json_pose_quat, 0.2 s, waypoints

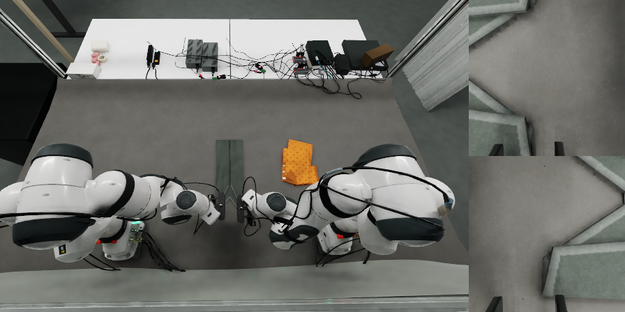R 51 -88 31, 0 24 -97, 100 2 1, 40. L 66 74 30, 0 -23 -97, -100 -1 0, 39. Camera -63 -5 1060, 39 -2 -92, -2 -100 2
{"right": {"position": [0.051, -0.088, 0.031], "rotation": [0.083, -0.696, -0.708, -0.086], "gripper": 0.040}, "left": {"position": [0.066, 0.074, 0.030], "rotation": [0.083, 0.705, -0.699, 0.082], "gripper": 0.039}}

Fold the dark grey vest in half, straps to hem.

{"right": {"position": [0.060, -0.062, 0.020], "rotation": [0.088, -0.702, -0.702, -0.087]}, "left": {"position": [0.062, 0.067, 0.018], "rotation": [0.085, 0.705, -0.699, 0.085], "gripper": 0.040}}
